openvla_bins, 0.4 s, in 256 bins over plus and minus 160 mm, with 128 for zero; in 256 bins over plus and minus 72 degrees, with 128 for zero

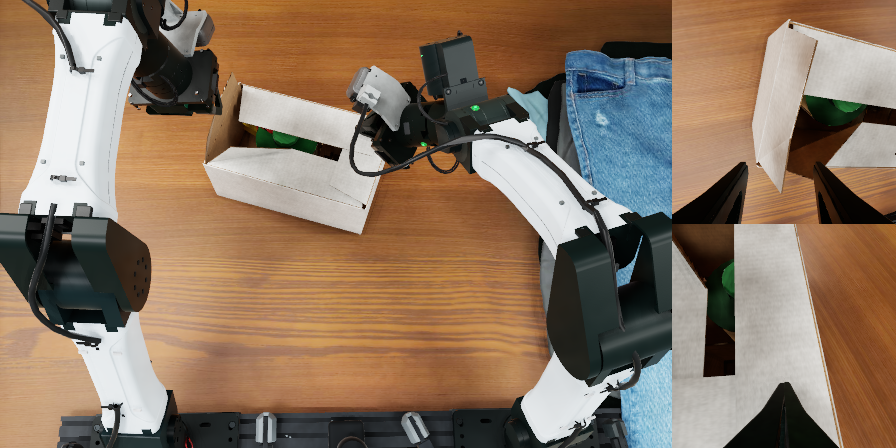R 38 -137 823, -66 -7 75, 41 -87 27, 0. L -176 -154 751, 21 22 95, 98 2 -22, 40. Camera 866, 2 -32 -95

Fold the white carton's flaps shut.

128 128 128 128 128 128 1 131 134 150 127 127 125 112
